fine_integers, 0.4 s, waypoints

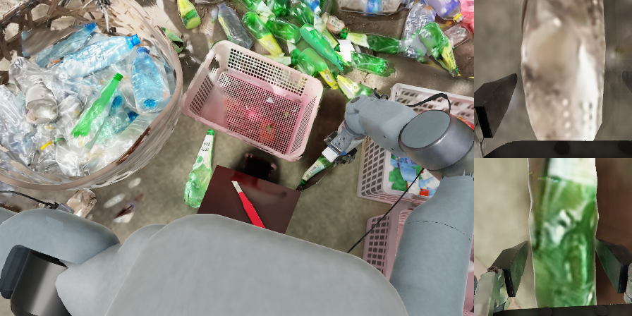R 441 -212 22, -14 -2 -99, 49 87 -9, 63. L 22 544 28, 38 4 -92, -31 -94 -17, 92. Camera 100 24 1209, 20 6 -98, 28 -96 0
44100,-21162,2215,-7655,-29124,869,6330,2162,54366,2772,-29333,5162,-5639,9189

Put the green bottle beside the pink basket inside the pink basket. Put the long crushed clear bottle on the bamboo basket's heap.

44167,-21319,2210,-7629,-29144,890,1434,2130,54617,2802,-29334,5152,-5544,2718
